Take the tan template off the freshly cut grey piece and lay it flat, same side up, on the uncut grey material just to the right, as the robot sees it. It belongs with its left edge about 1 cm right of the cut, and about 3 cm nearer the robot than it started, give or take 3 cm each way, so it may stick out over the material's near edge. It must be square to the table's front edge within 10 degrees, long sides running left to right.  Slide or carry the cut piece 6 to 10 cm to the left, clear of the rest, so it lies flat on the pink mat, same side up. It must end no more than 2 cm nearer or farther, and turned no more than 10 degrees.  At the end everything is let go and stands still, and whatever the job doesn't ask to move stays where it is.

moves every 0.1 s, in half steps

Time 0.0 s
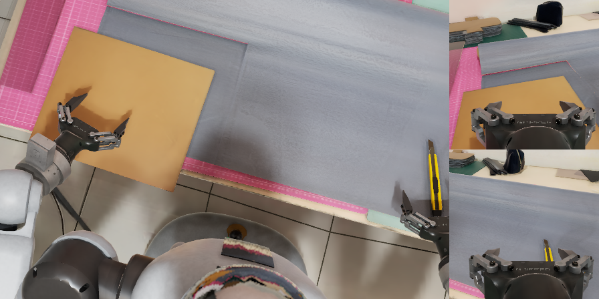C581 R604770278499559580600500502102e563729138 L440770318539557572587503451102e401722176

L488502493498498492500
L475504486496496485500
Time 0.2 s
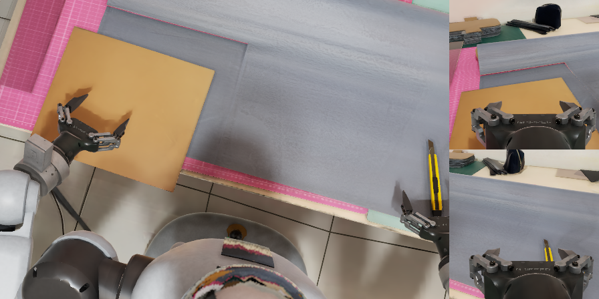C581 R604770278499559580600500502102e563729138 L440769317541556572587499451102e402721176

L450512479491490476500e494468485
L440512473487488468500e485458485
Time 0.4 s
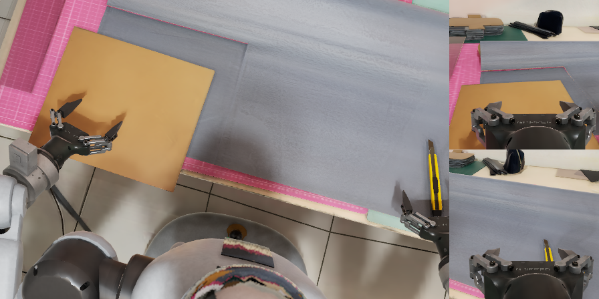C581 R604770278499559580600500502102e563729138 L436769315545554571588487454102e401719174

L431518470485490469492
L432516472487490468492
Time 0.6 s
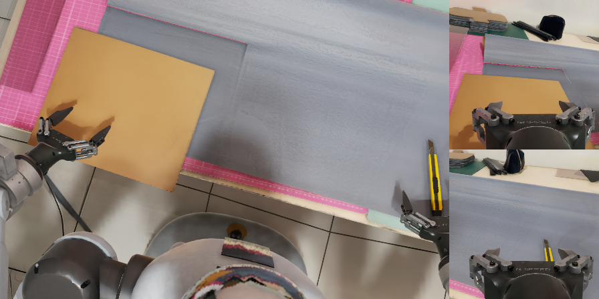C581 R604770278499559580600500502102e563729138 L430770311550551570587474457098e401716173

L432516472489488468488
L431516470487486468493e480466497
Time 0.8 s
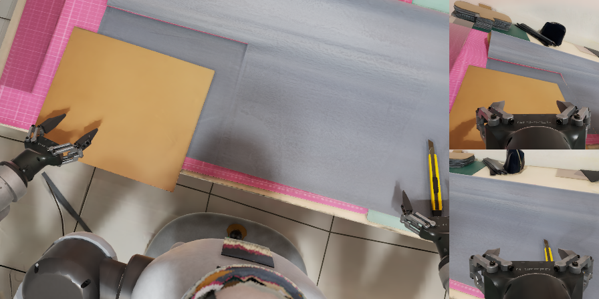C581 R604770278499559580600500502102e563729138 L425771309554547570584462462091e400715173

L431518470487488468489e471460502
L434518467487490468491
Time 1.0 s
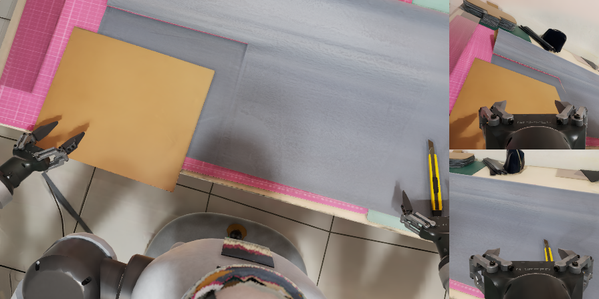C581 R604770278499559580600500502102e563729138 L419771306557543570580450466085e397711173

L433518469487488468486
L433518469487488468490e472476512
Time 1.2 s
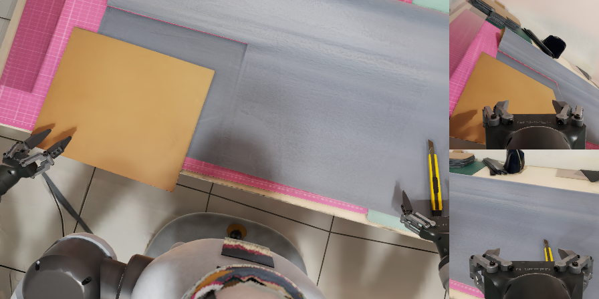C581 R604770278499559580600500502102e563729138 L413772303559539570574439471077e396710174

L434516471487488468487e464468519
L434520467485490469491
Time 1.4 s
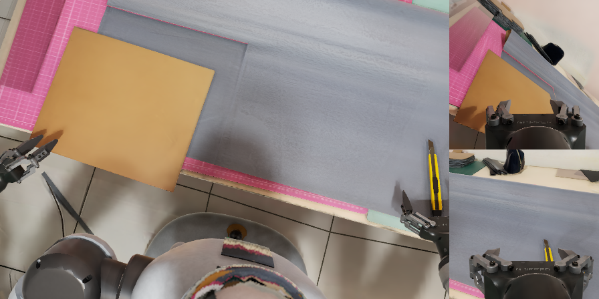C581 R604770278499559580600500502102e563729138 L407772300562535571567429476069e392707176

L436522466486490466487
L435526469486488466491
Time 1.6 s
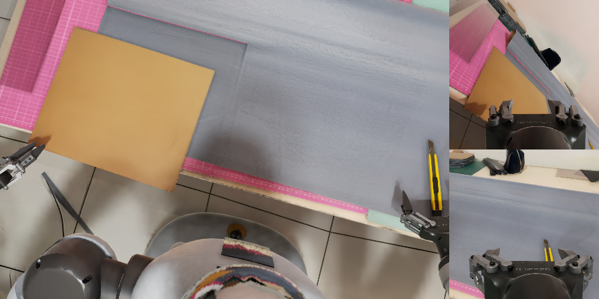C581 R604770278499559580600500502102e563729138 L403773297563531571560423480064e390707177

L440534471486488466487e458482537
L443538475486488466491e450480545
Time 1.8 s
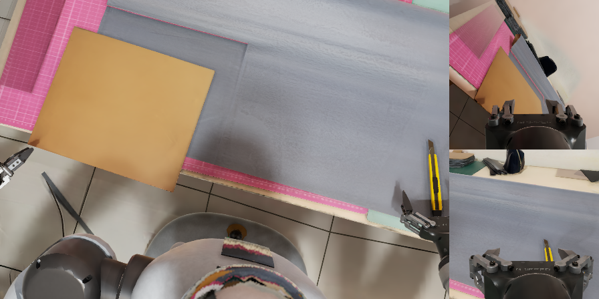C581 R604770278499559580600500502102e563729138 L396776295564524573547413487055e386706182

L453556474483490469489
L460564478484488467493
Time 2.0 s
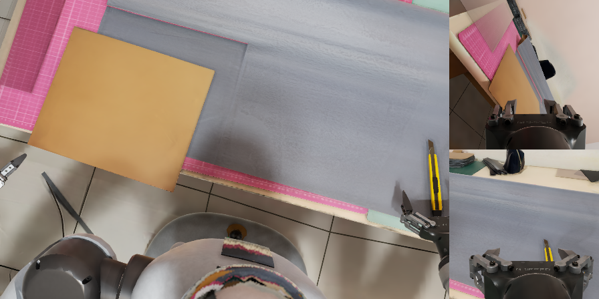C581 R604770278499559580600500502102e563729138 L393780292564522573540409492050e383707185

L476564490486488466492
L484570496487490468495e477536558
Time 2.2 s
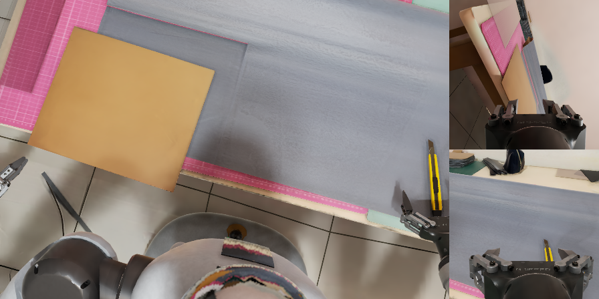C581 R604770278499559580600500502102e563729138 L391787292564515576525403498044e382713191

L494568502488490466500e477536565
L499572502485490469500
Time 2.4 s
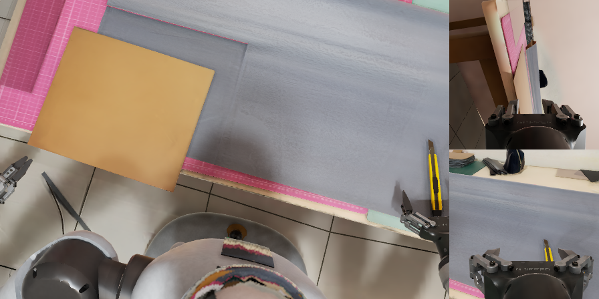C581 R604770278499559580600500502102e563729138 L391793292563510577512401503042e380717197

L507550519489500482500
L510524535496508495500e480516560
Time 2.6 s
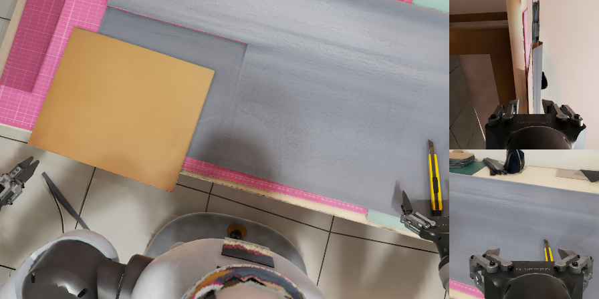C581 R604770278499559580600500502102e563729138 L392797295564509576507400506042e380721202

L509506539501512498500e472500564
L511510524500510500500
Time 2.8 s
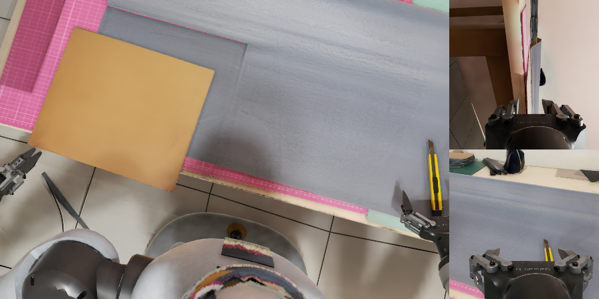C581 R604770278499559580600500502102e563729138 L393798298567508574506400505042e377721208

L507512517498506501500
L506506515498506501500
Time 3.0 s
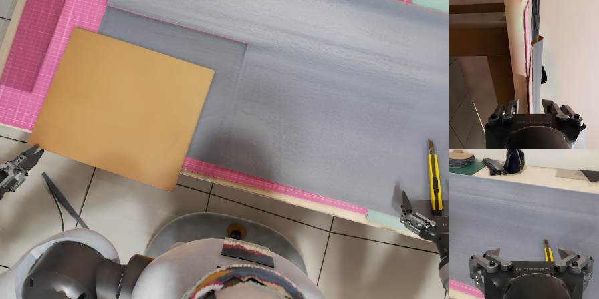C581 R604770278499559580600500502102e563729138 L394799300568508573507400505042e377722210

L504502515e483488534
L504500513500504500500e481486535
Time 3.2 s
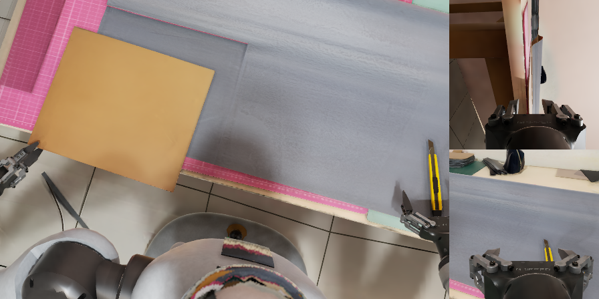C581 R604770278499559580600500502102e563729138 L394798302569508572506400505042e375721213

L507504509498506501500
L505502511
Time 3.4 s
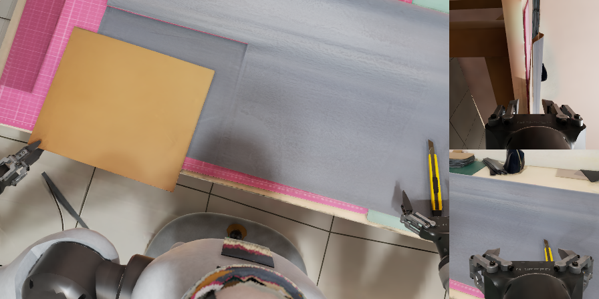C581 R604770278499559580600500502102e563729138 L395799303571509570507400506042e374721216

L503502512500504500500
L505500509e491494526
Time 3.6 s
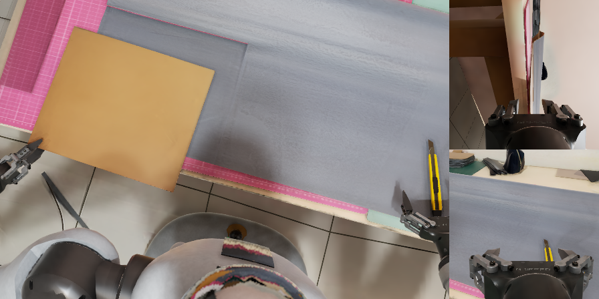C581 R604770278499559580600500502102e563729138 L395799304571508569506400505042e374721217

L500500506e489490520
hold
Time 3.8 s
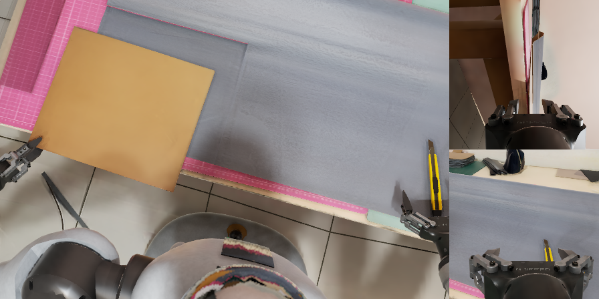C581 R604770278499559580600500502102e563729138 L395799304572509569507400505042e373720219

hold
hold
hold
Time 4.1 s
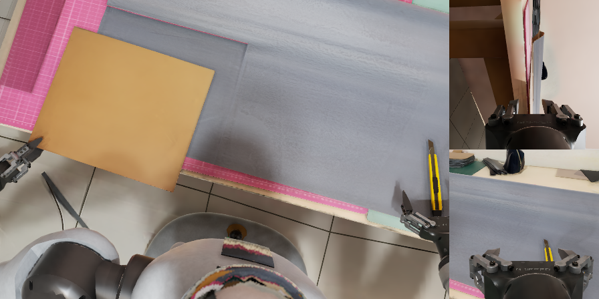C581 R604770278499559580600500502102e563729138 L396799304572509569507400506042e373720219

L499500502501500502478
L501500502501500502478
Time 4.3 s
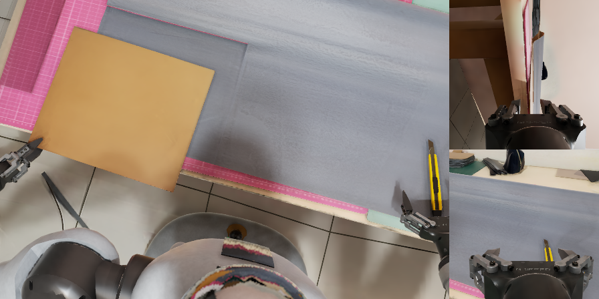C581 R604770278499559580600500502102e563729138 L395799304572509569507400505036e373720219

L501500502500500500465
L501500502500500500476
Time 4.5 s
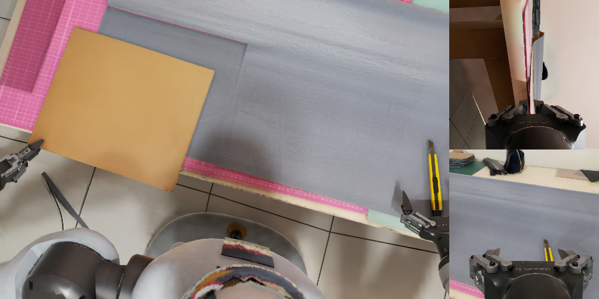C581 R604770278499559580600500502102e563729138 L396799304572509569507400505008e373720219

L501500502500500500488
hold
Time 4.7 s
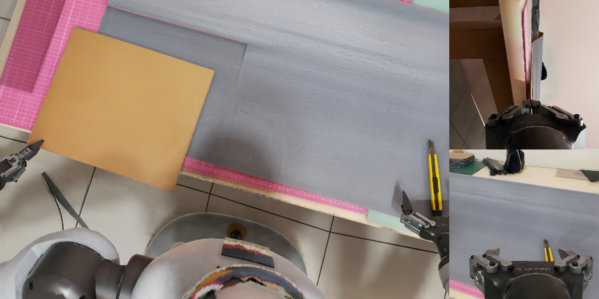C581 R604770278499559580600500502102e563729138 L396798304572508569507400505003e373720219

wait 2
L500498500
L500496500
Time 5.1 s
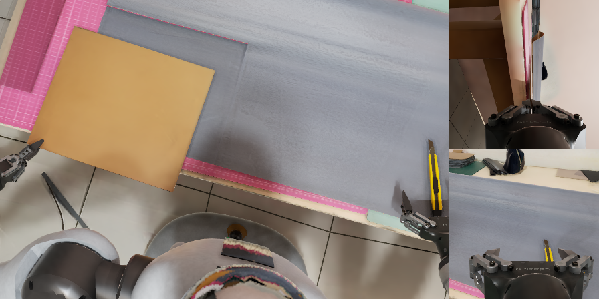C581 R604770278499559580600500502102e563729138 L396798305572509569507400505003e373719219

L500478500e484468509
L500462500e475452507
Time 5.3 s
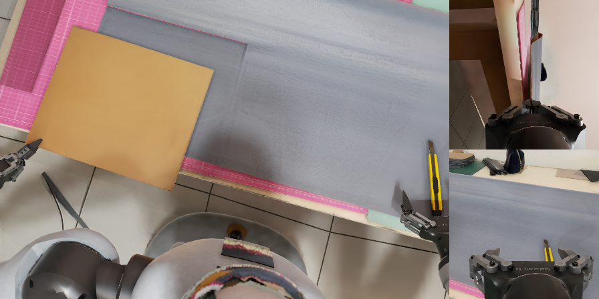C581 R604770278499559580600500502102e563729138 L395796305571509570507400505003e371716219

L503454497
L505450496
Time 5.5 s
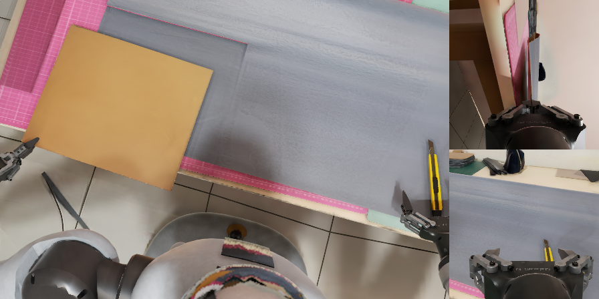C581 R604770278499559580600500502102e563729138 L395792304571510569508400506002e369710219

L506468498
L506484500
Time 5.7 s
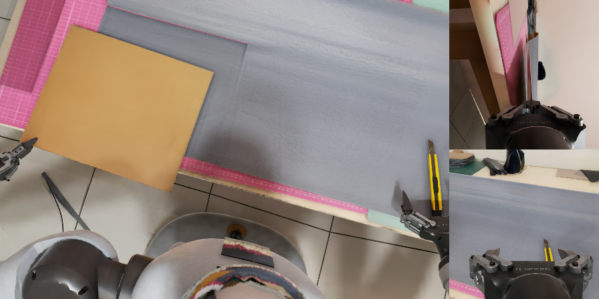C581 R604770278499559580600500502102e563729138 L395790304572510569508401506002e368707219

L505492503
L501492504
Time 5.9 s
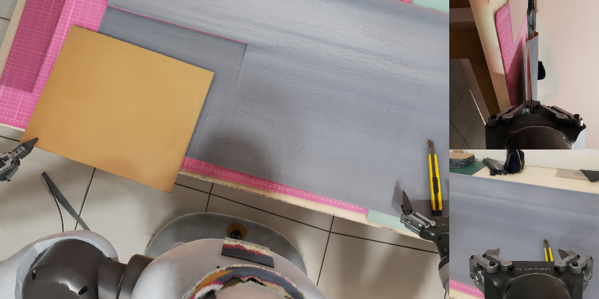C581 R604770278499559580600500502102e563729138 L395790304572510569508401506002e368707219

L501492504
L501492504
L501492502
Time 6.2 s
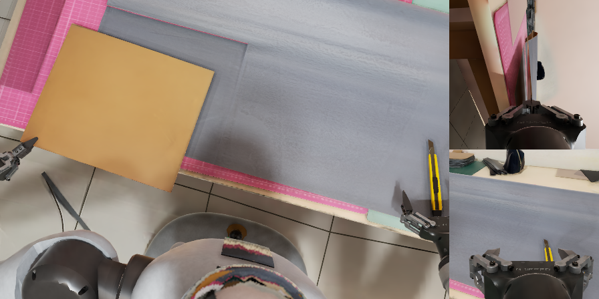C581 R604770278499559580600500502102e563729138 L395789304572510569508400506002e368707219

L501496502
hold
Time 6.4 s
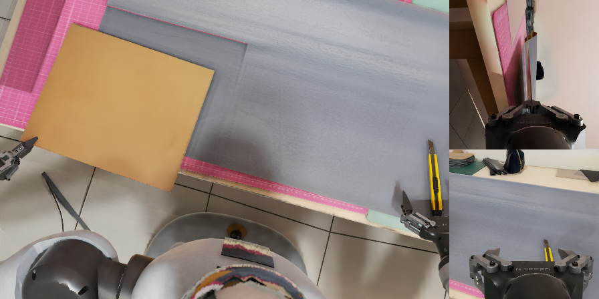C581 R604770278499559580600500502102e563729138 L395789304572509569507400506002e368707219

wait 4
L524500491
L548500484
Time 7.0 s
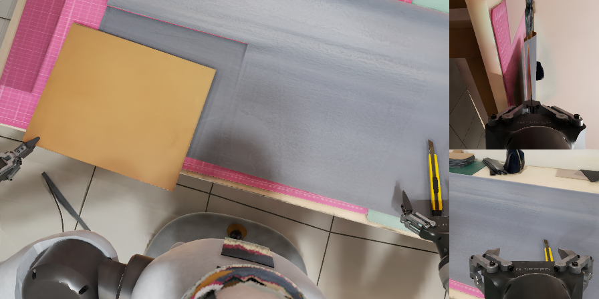C581 R604770278499559580600500502102e563729138 L398789304571509569508400505002e368707217

L568500476
L573498477501502498499
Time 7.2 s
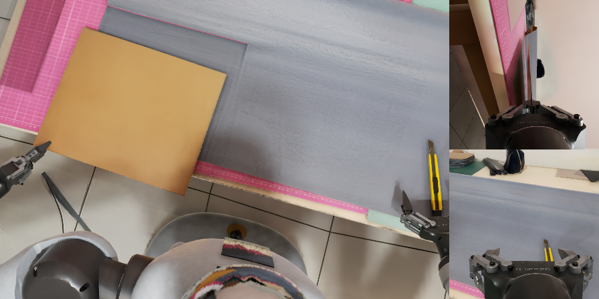C581 R604770278499559580600500502102e563729138 L403789302571510569508400506002e368706215

L576498476
L548500486
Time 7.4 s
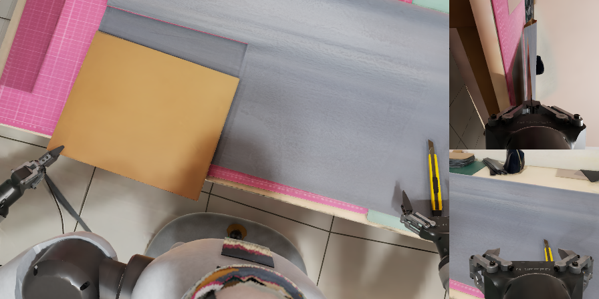C581 R604770278499559580600500502102e563729138 L411789299572508569507400505002e369705212

L546498487501500498499
L559502481
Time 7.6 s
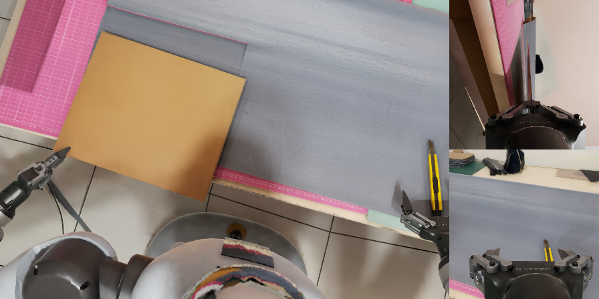C581 R604770278499559580600500502102e563729138 L415789298572508569507400504002e369705210

L574502475501500498499
L548500484e513510471
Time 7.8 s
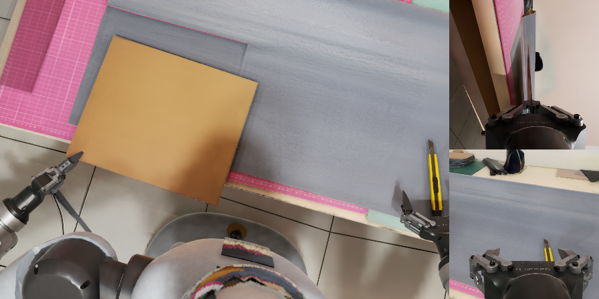C581 R604770278499559580600500502102e563729138 L422790296572507569506400504002e371706207

L548500484e516512468
L558500484501498498499
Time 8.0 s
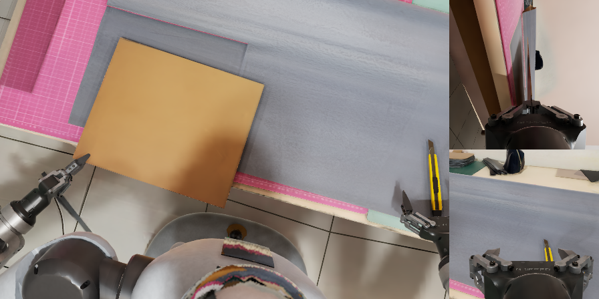C581 R604770278499559580600500502102e563729138 L426790294571507570506400504002e372707204

L574498477
L548500484
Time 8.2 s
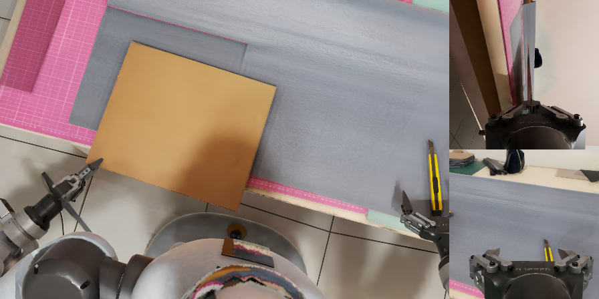C581 R604770278499559580600500502102e563729138 L433790292571506570505400503002e374708201

L548498486
L559504481502500499499
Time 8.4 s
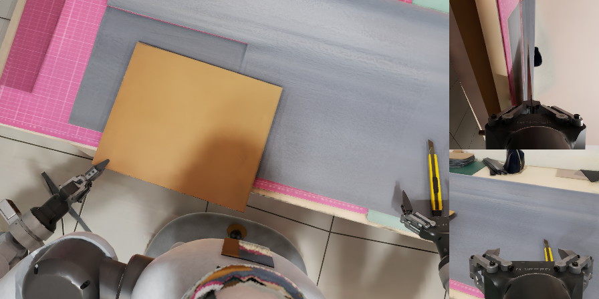C581 R604770278499559580600500502102e563729138 L437791291571506570505400503002e375709200

L576502474e528520465
L546500487e518514476
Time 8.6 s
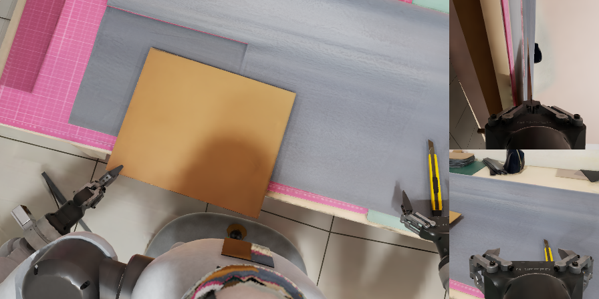C581 R604770278499559580600500502102e563729138 L444791288571505570504400503002e377711197

L545496489
L558502484502500499499
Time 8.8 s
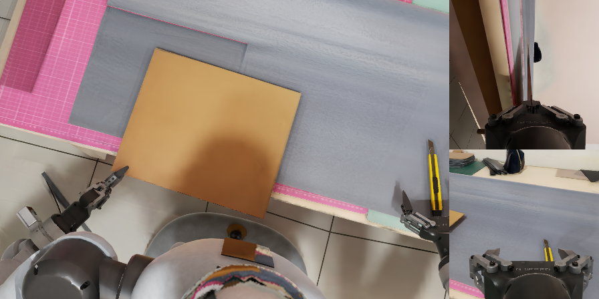C581 R604770278499559580600500502102e563729138 L446791288571505570505400502002e378711196

L576502474
L548500486
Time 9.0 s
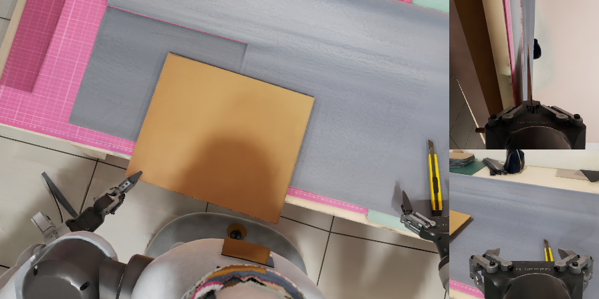C581 R604770278499559580600500502102e563729138 L455792285571504570503400502002e381714193

L546498487
L560502483502500499499
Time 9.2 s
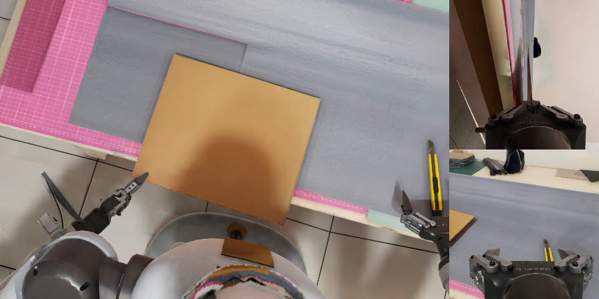C581 R604770278499559580600500502102e563729138 L457792285571504571504400502002e382714192

L574502475e537526469
L544500487e527518478
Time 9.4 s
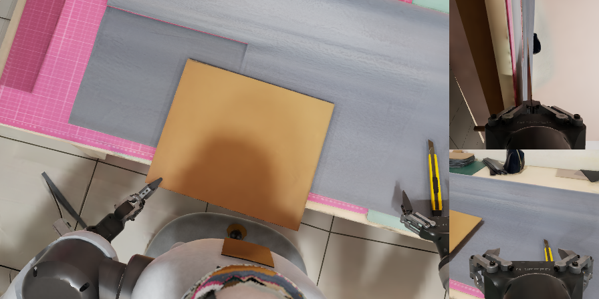C581 R604770278499559580600500502102e563729138 L465792282571503570503400502002e385717189

L542500488
L560504483502500499499
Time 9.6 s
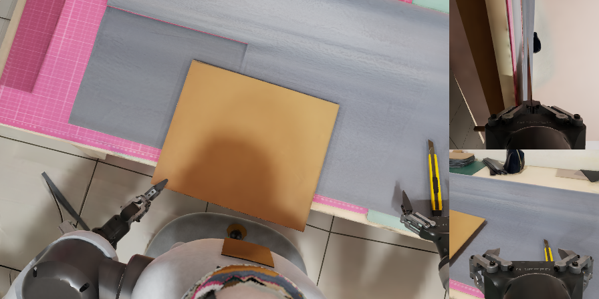C581 R604770278499559580600500502102e563729138 L470793280571503571503400501002e388718187

L574504477
L546502487
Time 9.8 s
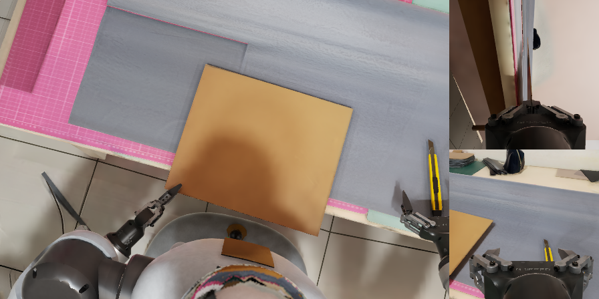C581 R604770278499559580600500502102e563729138 L477793278571502571502400501002e391721185

L544502487
L560506483
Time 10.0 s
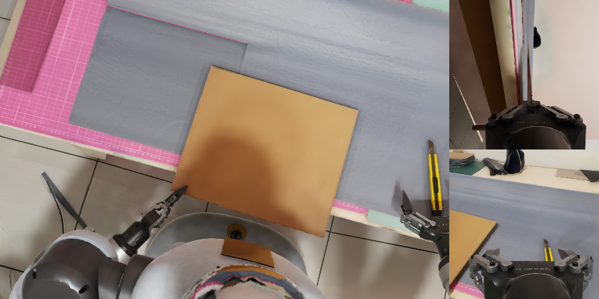C581 R604770278499559580600500502102e563729138 L481794277571503571503400501002e393722184

L573506477
L544504485
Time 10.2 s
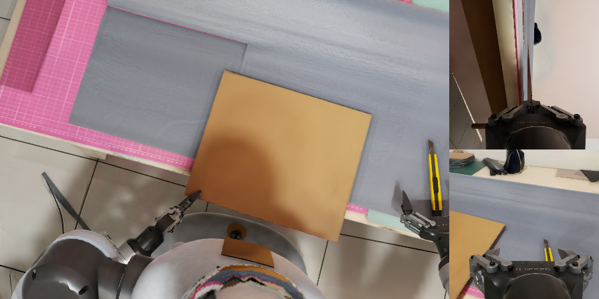C581 R604770278499559580600500502102e563729138 L488794275571502571502400501002e396724183

L536506488e527516486
L538512487
